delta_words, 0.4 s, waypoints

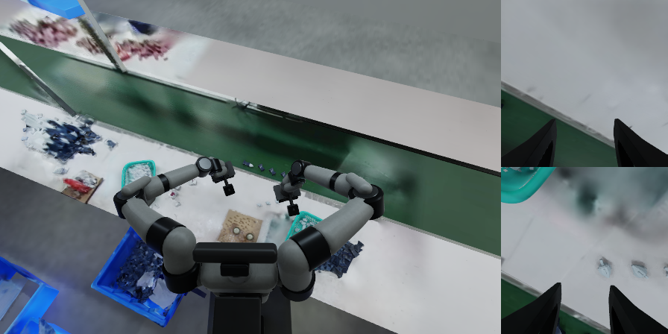R 129 1101 479, 1 100 1, -98 2 -21, 35. L -150 1100 593, -7 97 24, -93 2 -36, 42. Camera 1198, -2 86 50, 100 2 0

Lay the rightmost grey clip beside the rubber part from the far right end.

R left 31 down 38 away 33 tipnear 1 ccw 24 tipleft 1 open 1 L left 91 up 3 near 40 cw 2 tipleft 1 open 1
